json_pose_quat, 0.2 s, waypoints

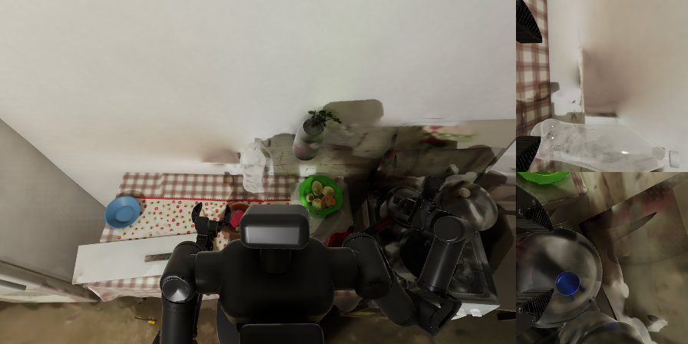R 311 -549 277, 52 -25 -82, -44 -90 0, 69. L 375 220 178, 95 -14 -27, -14 -99 1, 105. Camera -155 39 1399, 49 -1 -87, -2 -100 -1
{"right": {"position": [0.311, -0.549, 0.277], "rotation": [0.067, 0.928, -0.217, 0.294], "gripper": 0.069}, "left": {"position": [0.375, 0.220, 0.178], "rotation": [0.048, 0.794, -0.053, 0.603], "gripper": 0.105}}

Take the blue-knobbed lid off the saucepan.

{"right": {"position": [0.307, -0.564, 0.281], "rotation": [0.072, 0.928, -0.229, 0.286], "gripper": 0.068}}
